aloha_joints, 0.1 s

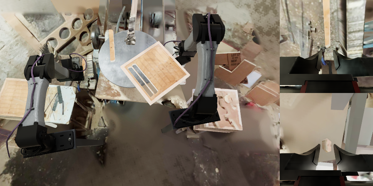R joints -13 160 75 -13 -41 -96, 333 -298 -247, 5 67 -74, 99 -14 -6, 51. L joints -2 187 103 24 3 6, 459 285 -375, 49 -8 -87, -16 -99 0, 40. Camera -64 -56 702, 29 -6 -96, -18 -98 0
[-0.034, 3.259, 1.798, 0.412, 0.059, 0.103, 0.46, -0.218, 2.786, 1.305, -0.221, -0.724, -1.676, 0.59]

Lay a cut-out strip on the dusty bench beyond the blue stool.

[-0.004, 2.937, 1.506, 0.482, 0.099, 0.121, 0.46, -0.249, 2.715, 1.237, -0.232, -0.709, -1.648, 0.59]
